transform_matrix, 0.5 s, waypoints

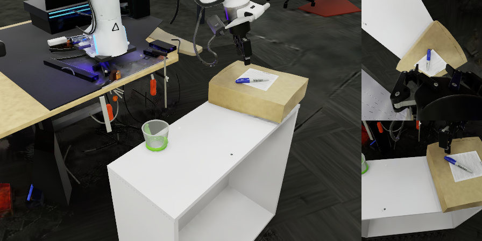R 472 265 181, 13 17 -98, -80 60 0, 88. Camera 1154 -742 726, -59 58 -56, 71 71 0
matrix: -0.587 -0.799 0.133 0.472 -0.781 0.602 0.169 0.265 -0.214 -0.005 -0.977 0.181; gripper: 0.088

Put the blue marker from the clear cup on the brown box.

done
